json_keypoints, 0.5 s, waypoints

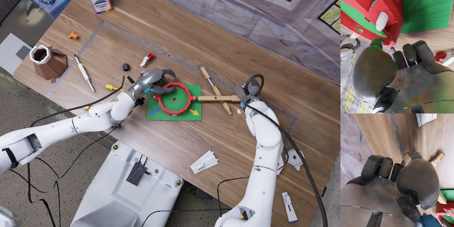R 712 -279 55, 17 -34 -93, -89 -45 1, 21, tips -34 -151 235, -34 -182 238, -13 -152 139, 9 -147 136, 26 -157 126. L 627 17 57, 36 -68 -64, 88 47 0, 29, tips -35 141 237, -35 178 238, -12 144 142, 9 141 144, 23 151 131. Camera 318 -134 956, 20 11 -97, 48 -88 0
{"right": {"points": [692.3, -238.5, 165.9, 730.7, -269.6, 54.6, 693.9, -288.3, 54.8], "thumb": [-34.3, -151.3, 235.5], "index": [-34.0, -181.9, 237.7], "middle": [-13.5, -151.8, 139.1], "ring": [8.7, -147.2, 136.1], "little": [26.3, -157.0, 125.7]}, "left": {"points": [583.5, 98.1, 133.8, 648.7, 28.6, 56.9, 605.5, 5.5, 56.7], "thumb": [-34.8, 140.5, 237.5], "index": [-35.5, 177.6, 237.7], "middle": [-11.9, 143.5, 142.3], "ring": [9.2, 141.4, 143.8], "little": [23.3, 151.0, 131.4]}}

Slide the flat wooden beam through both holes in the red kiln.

{"right": {"points": [692.4, -238.5, 166.3, 721.5, -274.3, 55.0, 703.7, -283.4, 55.1], "index": [-34.0, -181.8, 237.7]}, "left": {"points": [588.4, 91.5, 129.5, 639.8, 14.9, 52.2, 622.0, 5.6, 52.1], "thumb": [-31.0, 150.2, 232.6], "index": [-31.9, 165.7, 233.0]}}
